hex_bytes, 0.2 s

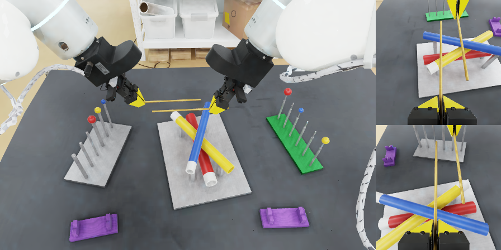R 61 444 438, -48 87 -11, -5 9 99, 3. L -125 442 462, 49 87 3, 5 0 -100, 4. Camera 592, -1 75 66, 100 1 0

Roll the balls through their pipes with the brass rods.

93581589C8238087D7FFF6CC8137598167F17B4FFF
